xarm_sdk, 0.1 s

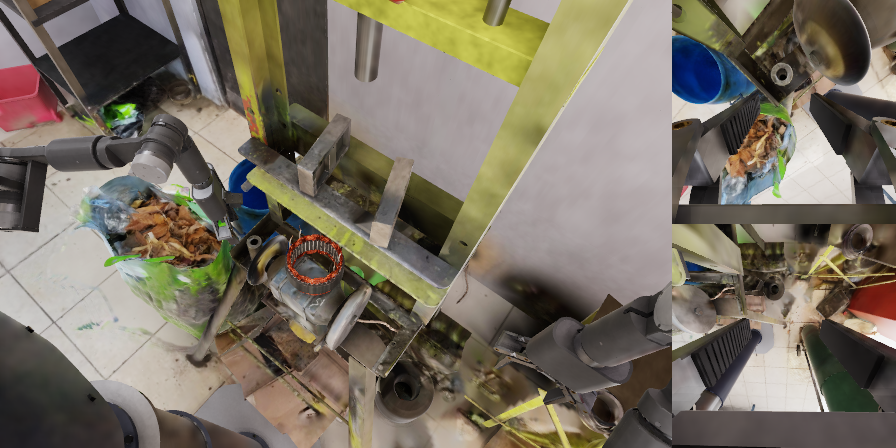R 460 -404 976, -2 3 -100, 0 -100 -3, 74. L 420 237 810, 7 -8 -99, -67 -74 1, 56. Camera 181 -251 1654, 41 31 -86, 62 -79 0
right.set_servo_cartesian([459.8, -404.4, 975.5, -178.5, 1.1, 0.0])
right.set_gripper_position(842)
left.set_servo_cartesian([419.7, 237.3, 810.2, 179.4, -6.3, -42.4])
left.set_gripper_position(634)

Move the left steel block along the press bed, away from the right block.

right.set_servo_cartesian([459.7, -404.4, 975.7, -178.5, 1.0, -0.1])
left.set_servo_cartesian([424.3, 235.0, 856.2, 179.7, -0.6, -37.3])
left.set_gripper_position(660)
